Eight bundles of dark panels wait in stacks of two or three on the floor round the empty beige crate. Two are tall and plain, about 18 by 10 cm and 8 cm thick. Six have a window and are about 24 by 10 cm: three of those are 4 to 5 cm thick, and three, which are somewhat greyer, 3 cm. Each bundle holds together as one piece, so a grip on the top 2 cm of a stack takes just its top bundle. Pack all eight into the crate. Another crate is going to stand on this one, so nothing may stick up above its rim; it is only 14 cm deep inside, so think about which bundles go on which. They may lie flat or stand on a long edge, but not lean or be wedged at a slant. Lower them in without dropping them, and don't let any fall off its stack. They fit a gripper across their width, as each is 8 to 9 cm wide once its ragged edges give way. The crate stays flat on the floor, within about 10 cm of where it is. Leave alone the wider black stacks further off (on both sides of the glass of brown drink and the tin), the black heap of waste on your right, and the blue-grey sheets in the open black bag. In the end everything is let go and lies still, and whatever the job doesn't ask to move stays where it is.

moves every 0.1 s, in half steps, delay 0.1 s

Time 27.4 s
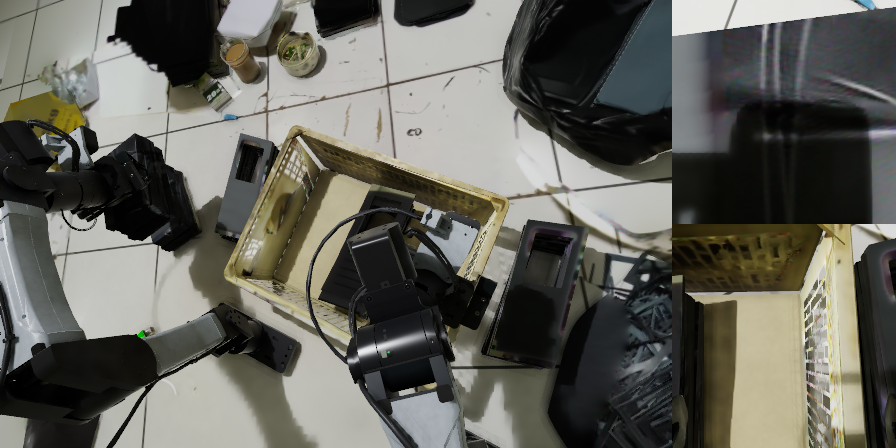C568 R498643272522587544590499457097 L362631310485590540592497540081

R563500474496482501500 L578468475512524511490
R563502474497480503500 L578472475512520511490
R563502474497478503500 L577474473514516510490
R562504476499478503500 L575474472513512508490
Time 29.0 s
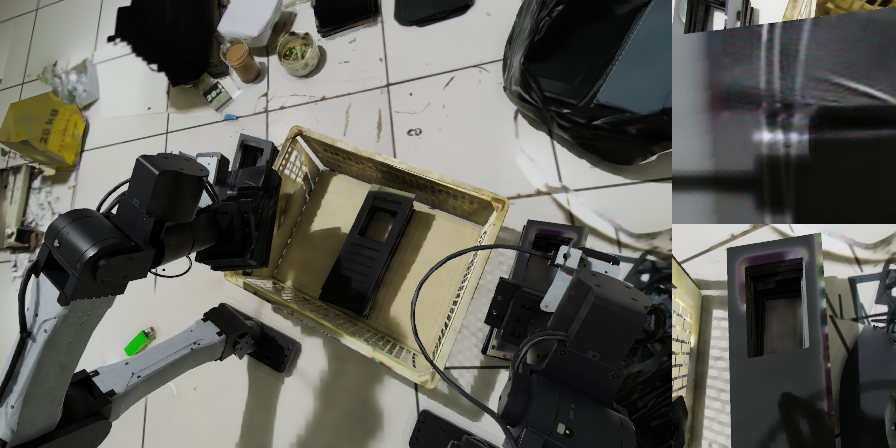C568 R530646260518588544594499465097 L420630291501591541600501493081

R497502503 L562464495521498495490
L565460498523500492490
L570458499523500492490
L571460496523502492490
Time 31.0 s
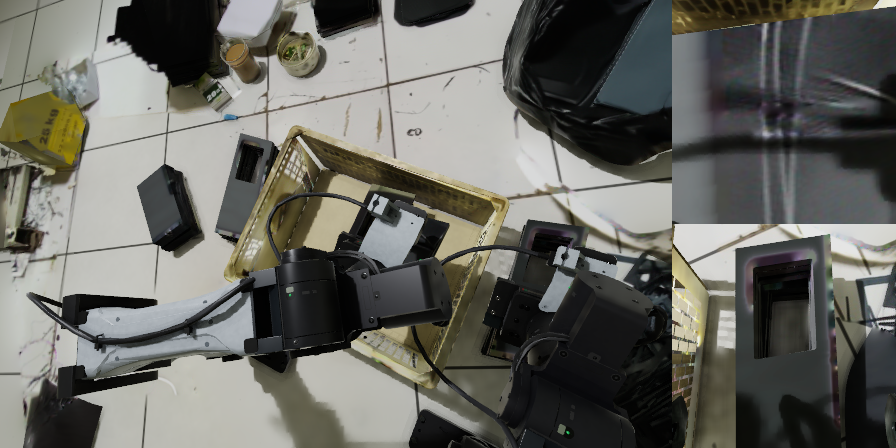C568 R529646261516588546594501467097 L479636272514591539590505457081

L532462512517496483490
L524464515517496481490
L517464519517496481490
L511470519516496484490
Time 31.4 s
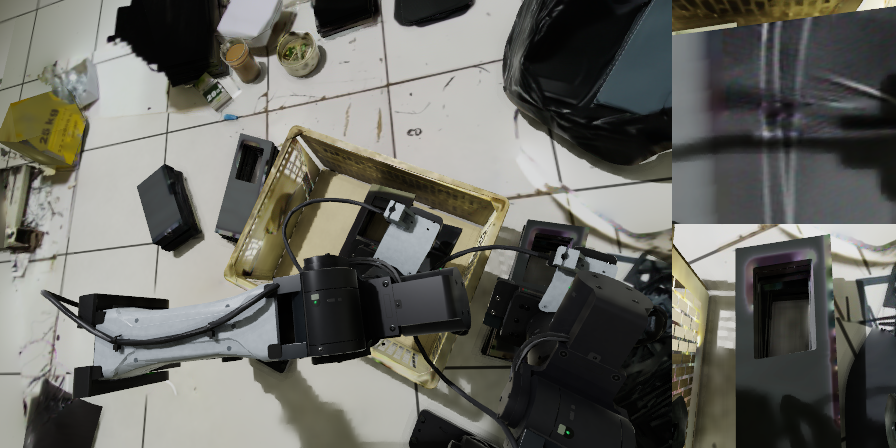C568 R529646261516588546594501467097 L483638271514591539590504457081

L505478520517496488490
L502484518515496488490
L500484517516498490490
L498478518516498490490
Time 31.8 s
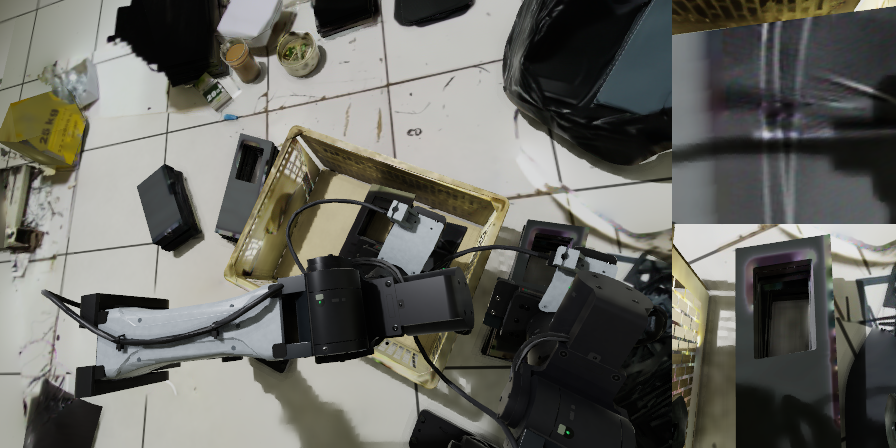C568 R529646261516588546594501467097 L485640271516590540590503457081

L500470517515498488490
L500468517515498488490
L500466517515498488490
L498466518515498488490
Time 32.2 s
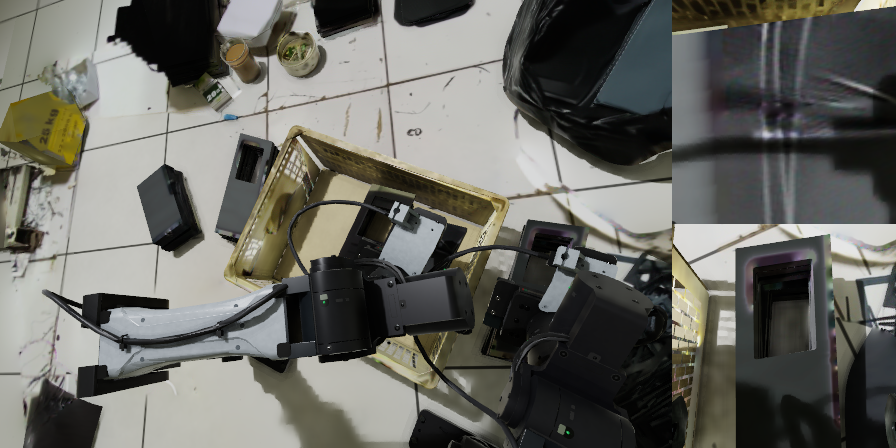C568 R529646261516588546594501467097 L485641271516590540590503457081

L495466515514498491490
L495470510510498492490
L496476506508500493490
L499488503
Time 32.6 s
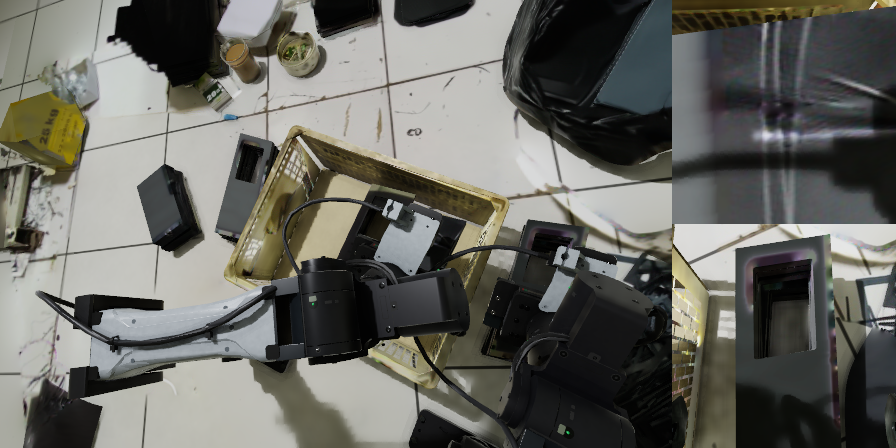C568 R529646261516588546594501467097 L484638273518588545591502458081

hold
hold
L502504499
hold
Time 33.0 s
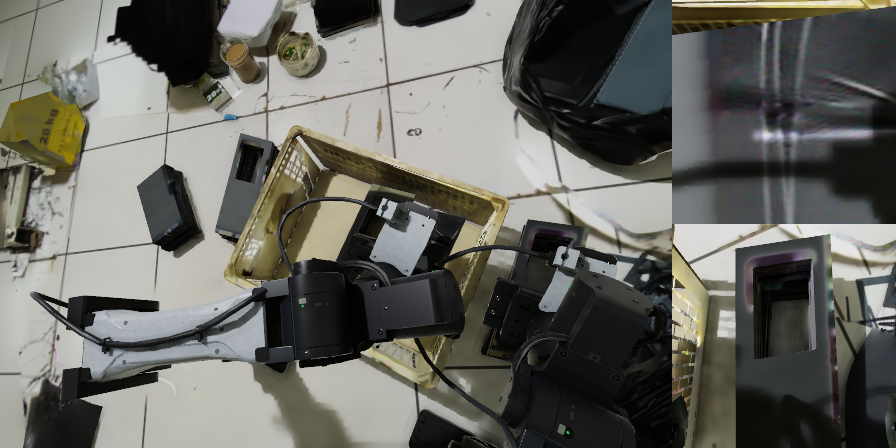C568 R529646261516588546594501466097 L484636273520586546591501459081

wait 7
L499516496497500503490
L495530493
R499510496 L492552490
R498520494 L489564487
R495542491 L490568489
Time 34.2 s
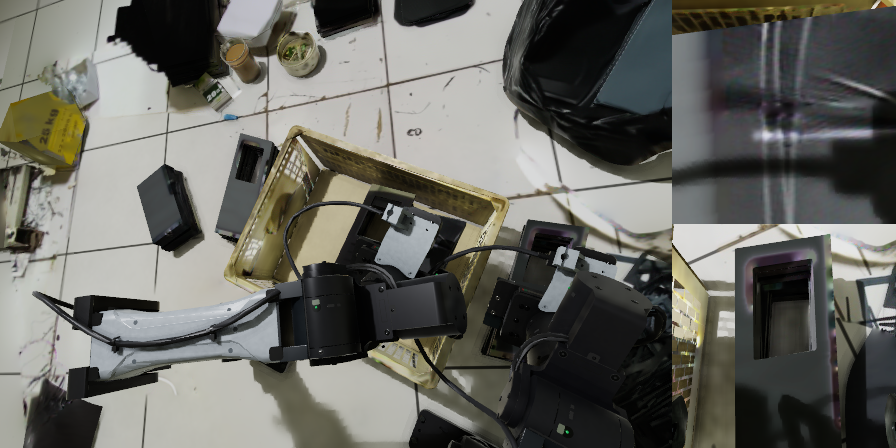C568 R529647260516588546594501466097 L484642273519587546591503458081

R496558489 L489566493
R495568487 L490568497496498499490
R496568489 L490572495496498501490
R495550493 L492556496
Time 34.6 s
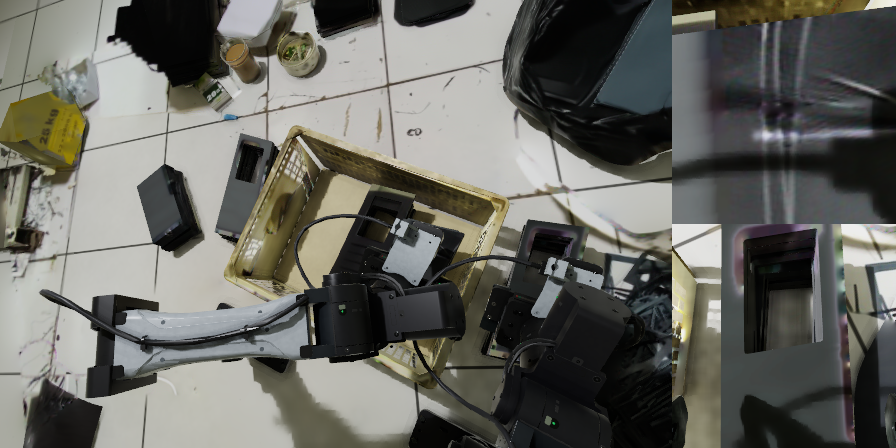C568 R528657259516587546594500466097 L484656272518587546590503457081

R495554493496498501500 L490560497
R499564496494498502500 L492570496
R496566495492498503500 L490578497496498506490
R495560493492498503500 L488580496494498508490
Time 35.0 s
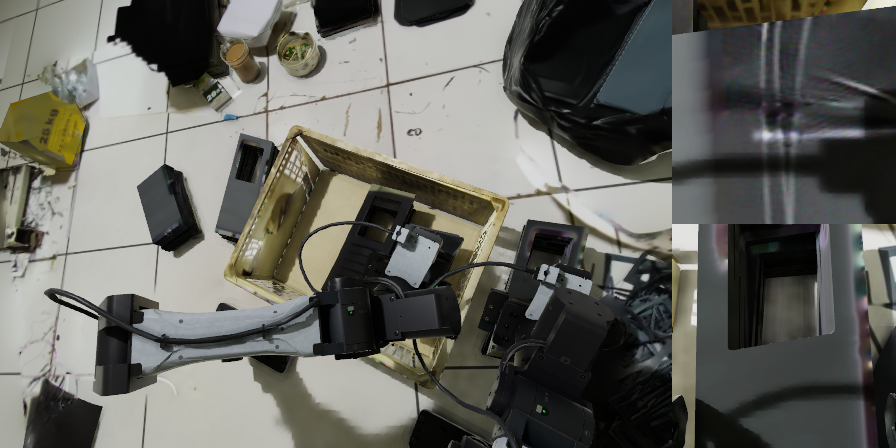C568 R528666259516587546594500466097 L484665272520586546590501457081

R498542494 L490572497496498508490
R498528494 L490564497496498506490
R499518496496498501460 L490548497496498506490
R497512499496498501460 L490536497496498506490
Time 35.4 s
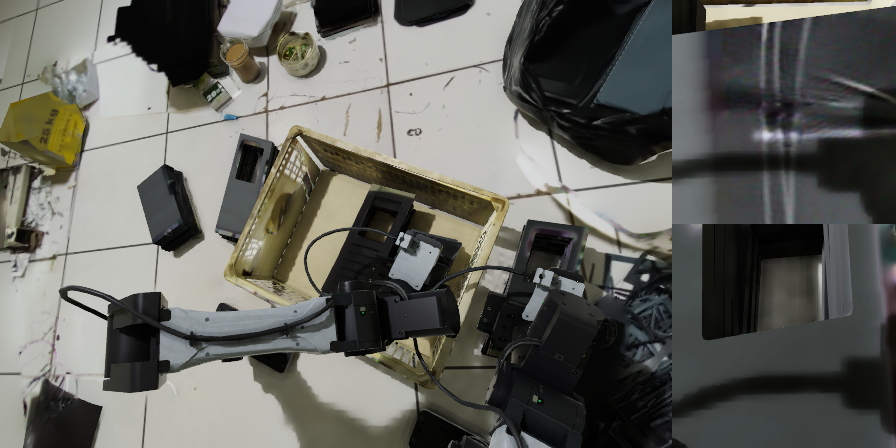C568 R528672258516588545594501466089 L483674272519587546590502457081

R498504501498498501460 L492526496496498506518
R499498503500498500460 L495522498495498504518
R499500503500498500460 L497512499496498501516
L497504499498498501500
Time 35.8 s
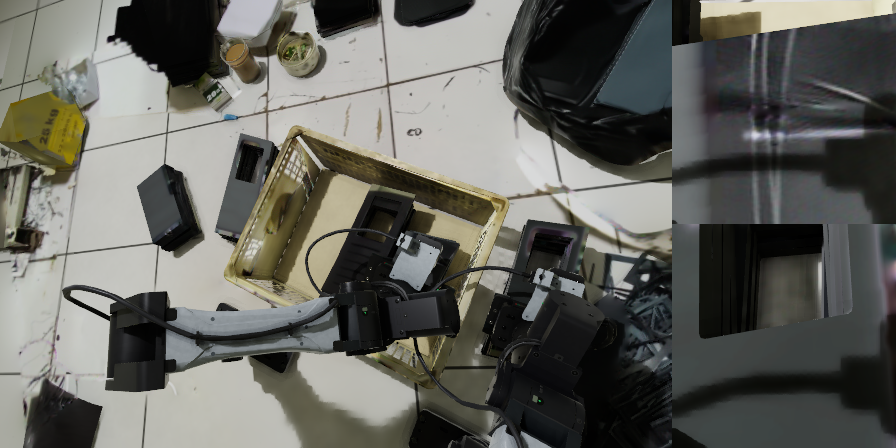C568 R528672258516588545594501466080 L483675272520587546590502457097

R505472515503498497490 L497506499
R510446528507498495490 L497506499
R513440531509498495490 L497508497
R514414533514498493490 L498494494494498502500
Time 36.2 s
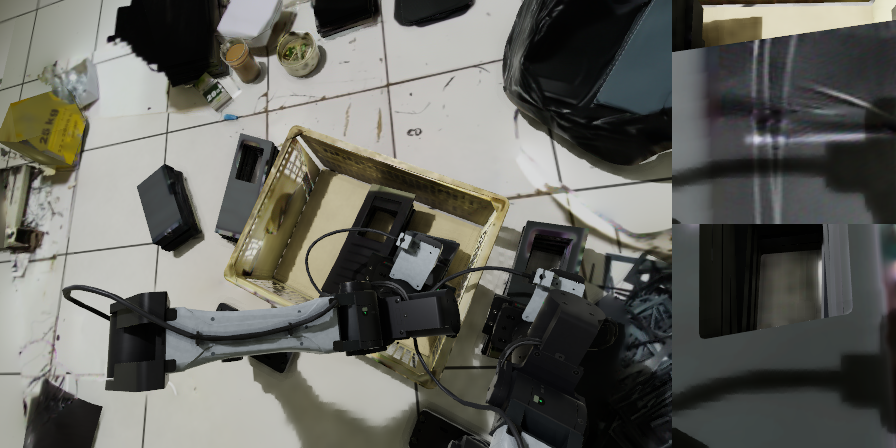C568 R528671258515589544594501466080 L483675273520586547591502458097

R511394530516498492490 L502482493492498503500
R510392528516498492490 L504476492492498501500
R510364528520498491490 L508446493492498496500
R505346526518498491490 L506418492492498496500
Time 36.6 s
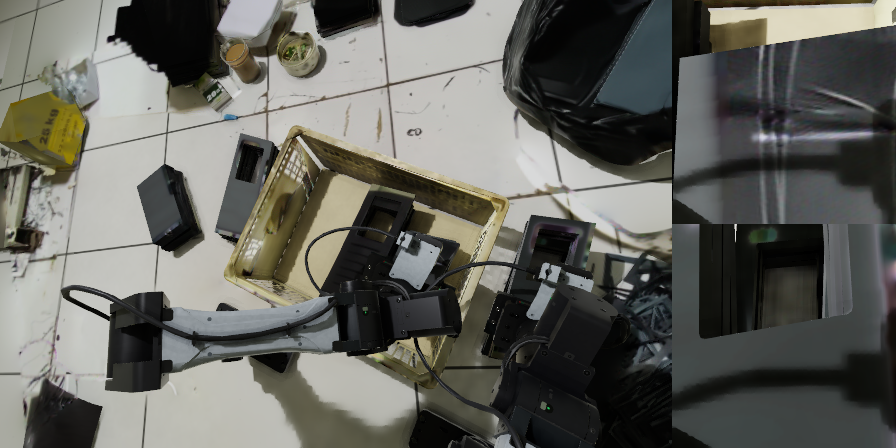C568 R528663258515589543594501466080 L483672273518587547590505458097

R497336529516498492490 L492400501492498494500
R490334533516498492490 L479398507490498491500
R476360529513498493490 L451436507490500497500
R467388526509500495490 L432472511489500506500
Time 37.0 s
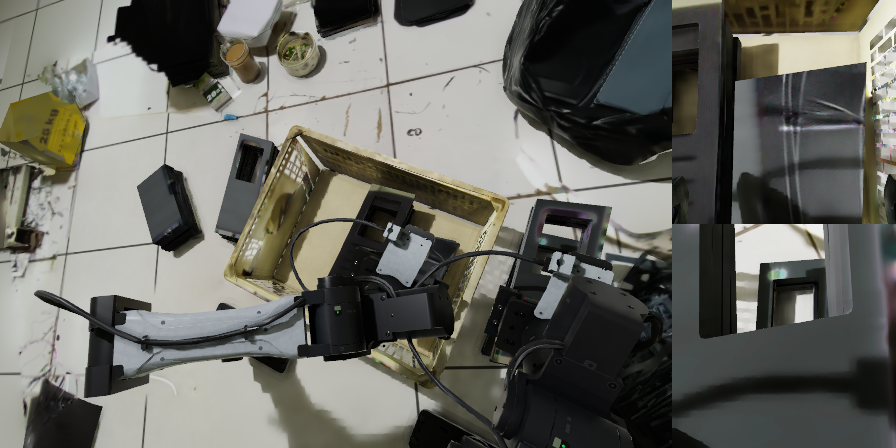C568 R526642259515588544594501467080 L480657273519586547591503458097

R474420522508502497490 L438500505489500510500
R469434521509506497490 L431508507489496512500
R459440521508510497490 L429502510490490508500
R442452521508512497490 L421490517492482503500
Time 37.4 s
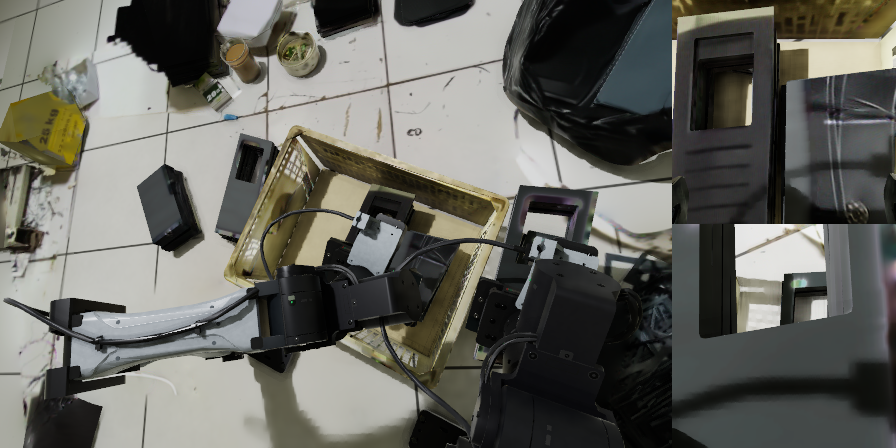C568 R520634260514589543595501469080 L471651275518587547591503460097

R438460524508516497490 L420486520496478499500
R438470524509518497490 L418494520496476499500
R441474525511520496490 L415500524496476501500
R442478527513520495490 L411504525495476504500
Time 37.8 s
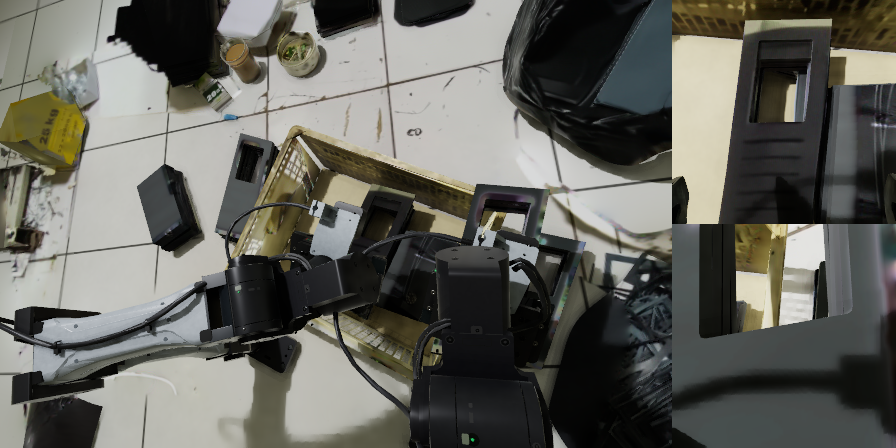C568 R507633262513590541595500469080 L460646279517586549595500468097

R442480529513520495490 L407508524496478506500
R440484529513520495490 L406514522494480506500
R441486531513520495490 L405516521493482509500
R439488532514520497490 L409516517493486509500
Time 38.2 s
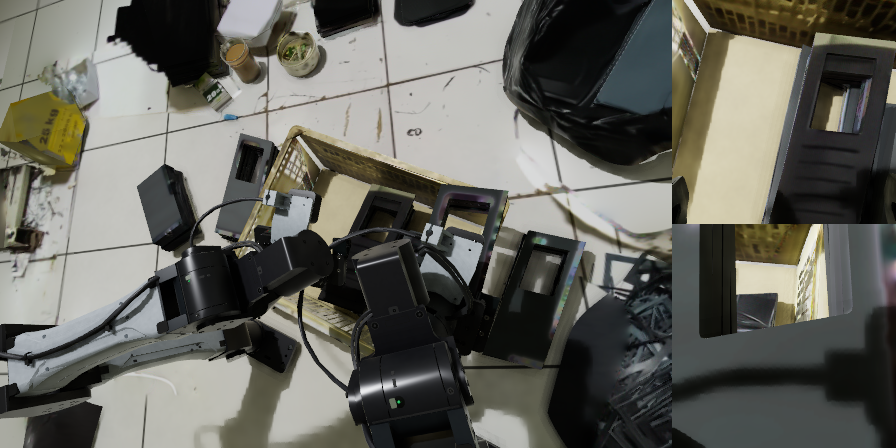C568 R494636264516591539594498466080 L446643284512585552598498480097

R440490534516520497490 L412518514491488510500
R446500532518516496490 L411520512488490508500
R451508534518514498490 L415520511487492507500
R473514526516512497490 L418522508486494507500
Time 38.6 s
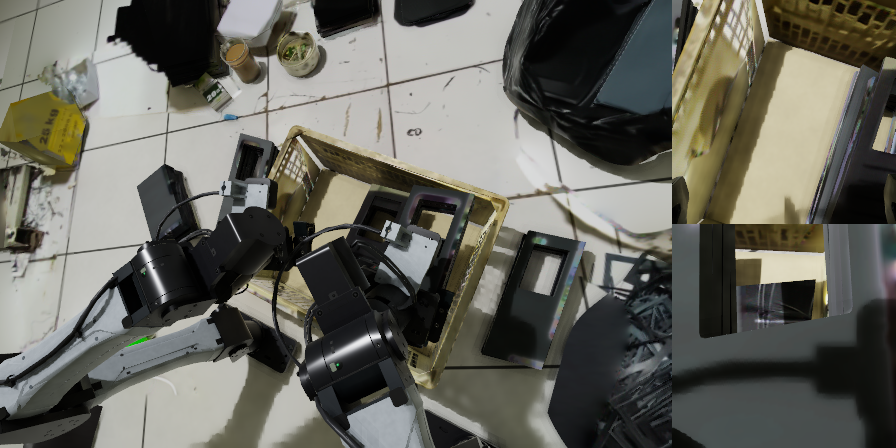C568 R483640266518590539592498462080 L431641290506584555600499492097

R495528515511510494490 L421522504486496507500
R507518508507508491490 L421524504483496506500
R507502508507504491490 L424524506482498504500
R506488511508502493490 L427524504482500504500
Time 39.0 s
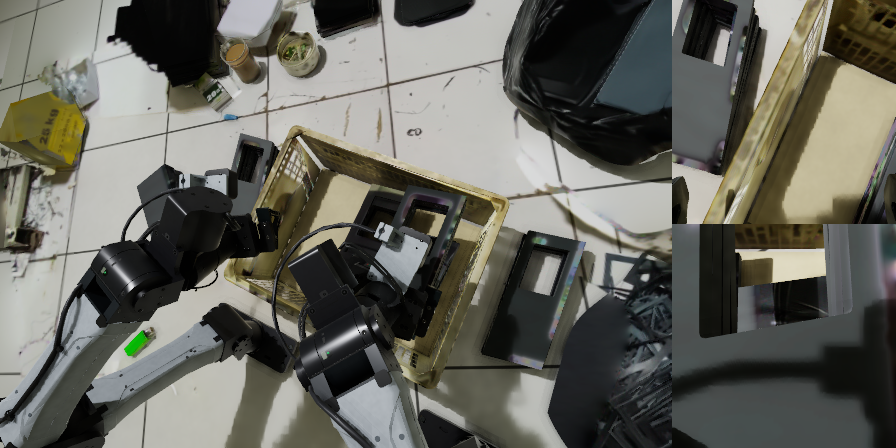C568 R481646268518590540591500459080 L415640294499583555600500503097

R504486511508502493490 L432522505484502502500
R503486509508502493490 L437522507485502499500
R504486511508502493490 L441520512486502496500
R503488509508502493490 L441518514486504496500
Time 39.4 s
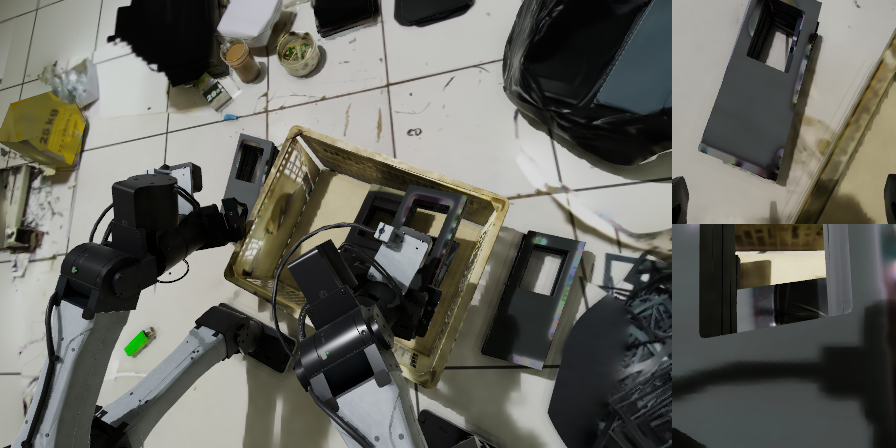C568 R481645268519589541591499458080 L400640297491584553599502513097

R503488508507502495490 L442516516487504494500
R500490506 L443510520491504493500
R500492506 L445504526492504490500
R498494505 L445496530497504491500
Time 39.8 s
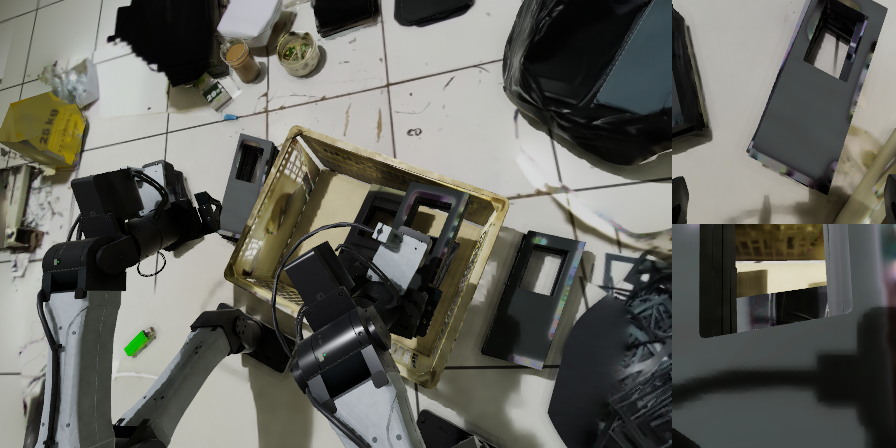C568 R482645268522588543590498457080 L386641298485586549598505521097

R497494503 L442492535500502489500
R497494503 L440492534500500489500
R497494503 L440492534500500489500
R497494503 L438490535503498490500
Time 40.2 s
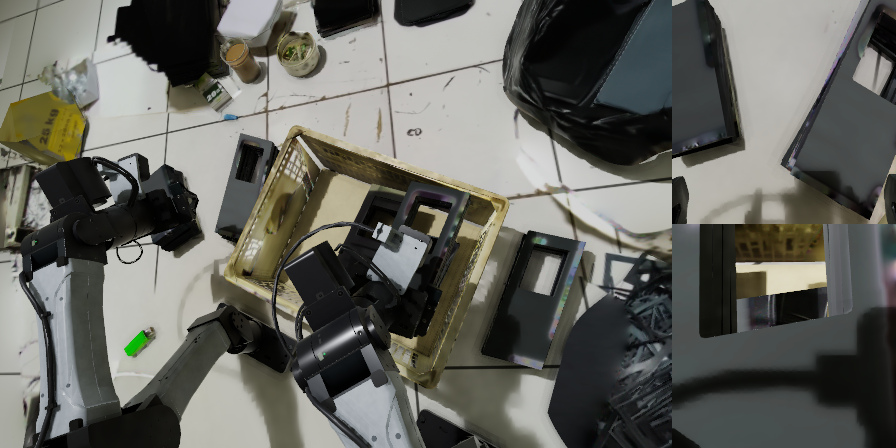C568 R482645269523587543590497457080 L373641302483588545596505527097

R497496503 L436490535505496490500
L434494536505490490500
L432496537503488490500
L430500535503484490500
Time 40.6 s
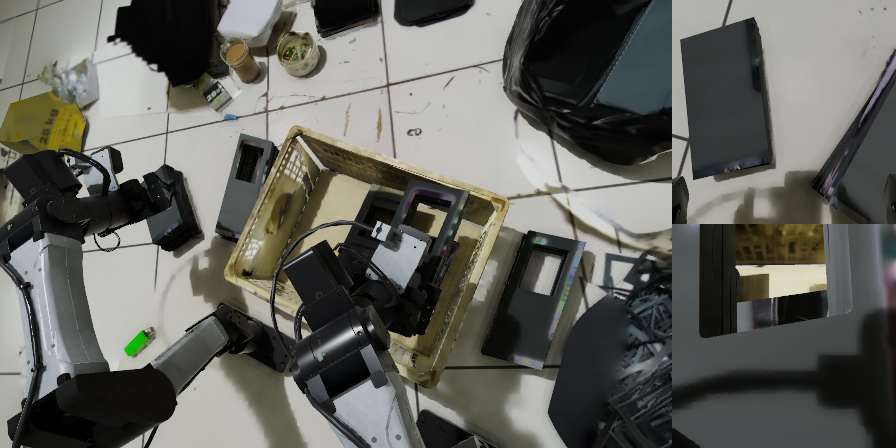C568 R481644269522587544590498457080 L360640306479587544594505535097

L425500535505484490500
L425506533505490490500
L430510531505496490500
L454510527505502490500
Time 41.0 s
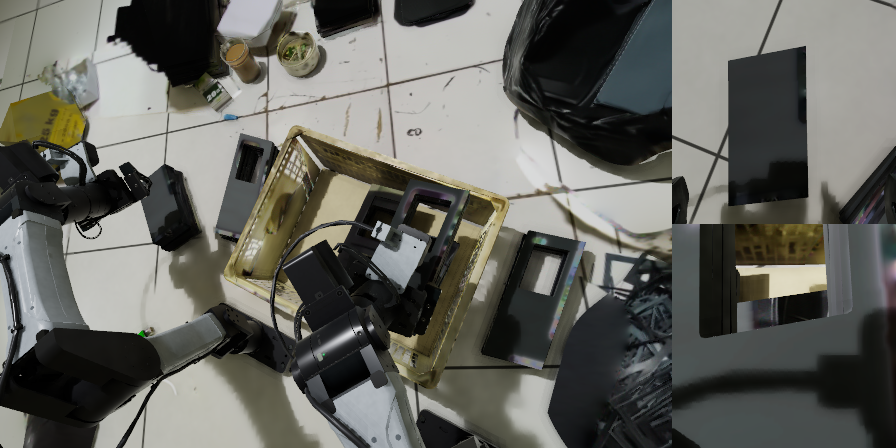C568 R481644269522587544590498457080 L346640310475587542590505544097

L470520523505506490500
L478524523505506490500
L481530519504506488500
L486534515502506489500
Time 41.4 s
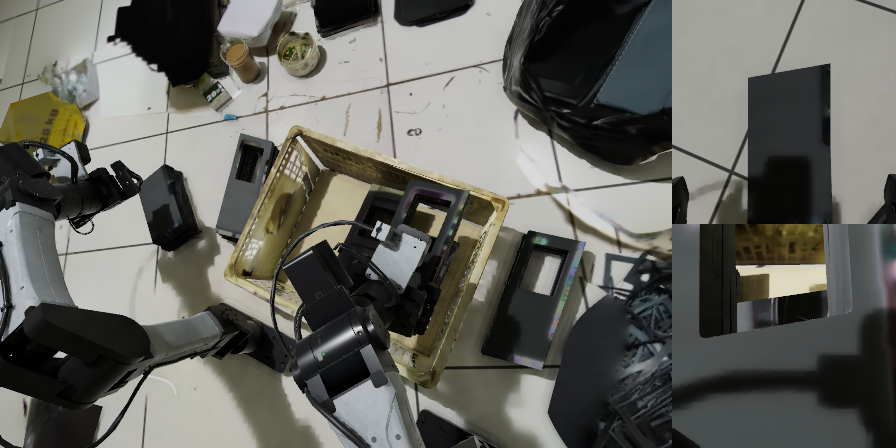C568 R481644269522587544590498457080 L340643313474587542589505545097

L494526513502506489500
L501530508502504487500
L505534507502504487500
L506540506502504487500
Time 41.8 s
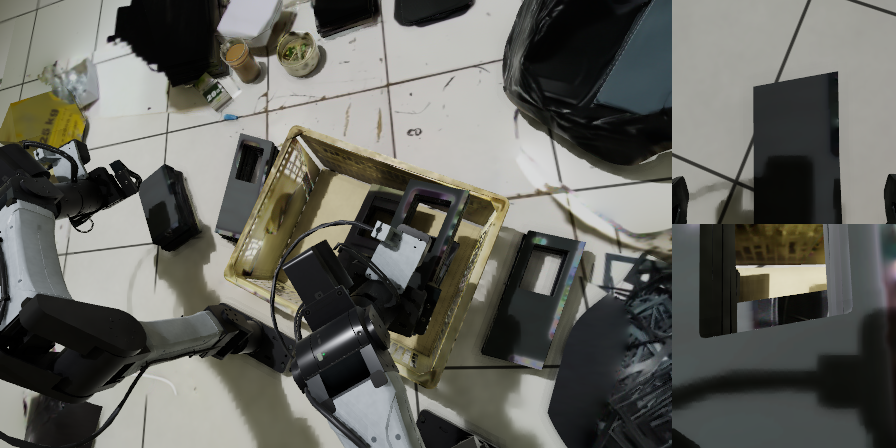C568 R481644269522587544590498457080 L338644314473586543590506544097

L511548500498504484500
L512552498498504484500
L511548500498504484500
L513542500498504484500
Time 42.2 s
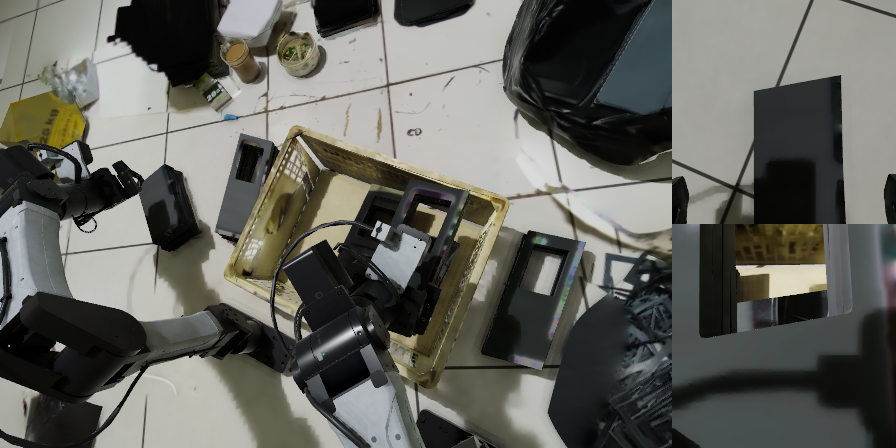C568 R481644269522587544590498457080 L337646314473586544590506544097

L511536500498502484500
L511534500498502484500
L511532500498502484500
L511532500498502484500
L511532500499504485500
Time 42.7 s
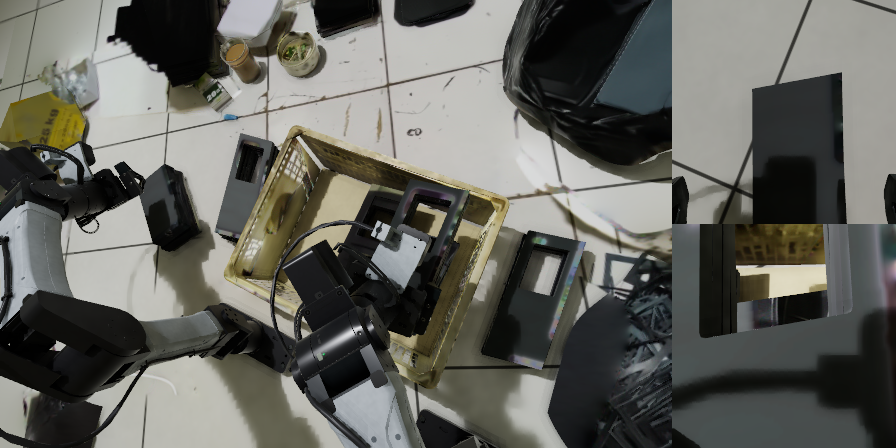C568 R481644269522587544590498457080 L337647314473586544590506544097

L510528499500502487500
L508516499501502491500
L505504502
hold
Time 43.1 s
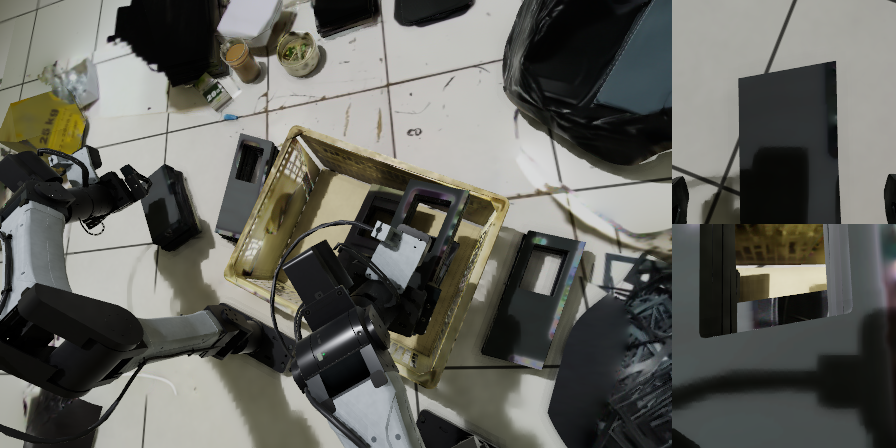C568 R481644269522587544590498457080 L339650314479587544590501543097

hold
hold
hold
R501514496 L494510502
R503528490497500499490 L493518505501498504500
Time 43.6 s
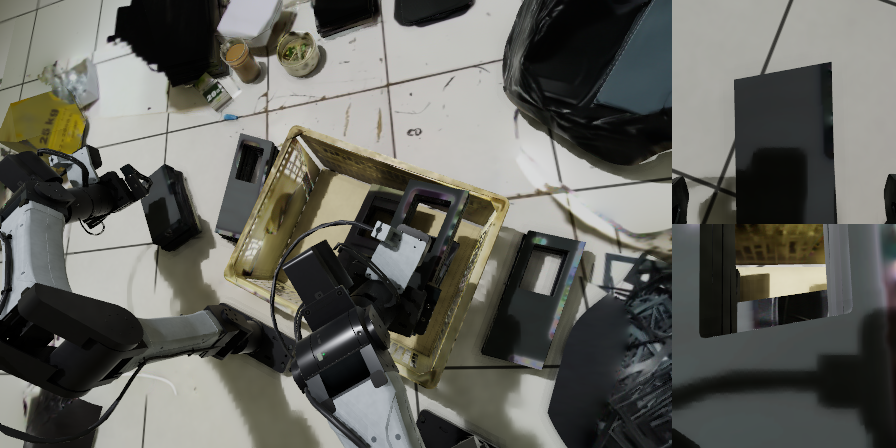C568 R481644269522587544590499457080 L339650315480587544591500542097

R505554485 L493546505
R510578475492502496490 L499568503
R512590474490502495490 L502582499495498498500
R513590476490502495490 L503586497494496496500
